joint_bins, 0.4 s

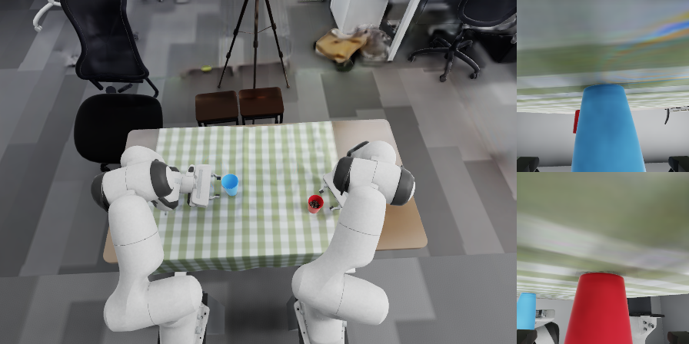R joints -20 54 -10 -101 42 86 54, 428 -350 53, -36 87 -34, -92 -39 -3, 78. L joints 11 51 -2 -110 -74 100 29, 512 137 63, -4 -97 -22, 100 -5 5, 78. Camera -95 -43 1261, 49 -1 -87, -4 -100 -2

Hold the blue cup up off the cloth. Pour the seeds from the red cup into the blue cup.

128 128 129 124 132 129 130 255 129 131 125 127 122 128 126 255
